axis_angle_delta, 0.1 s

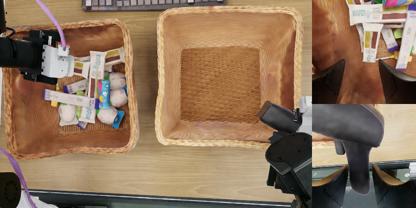R 200 -194 230, 37 -3 -93, -5 -100 1, 40. L 414 307 144, 7 -49 -87, -98 11 -14, 58. Camera 286 -11 855, 3 11 -99, 2 -99 -11

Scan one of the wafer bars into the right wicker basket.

right position: 0.5 0.3 0.7; rotation: 0.47 -0.72 -0.51 2.2; gripper: 0.0
left position: -1.4 -0.1 -0.7; rotation: -0.46 0.88 -0.09 4.3; gripper: 5.8
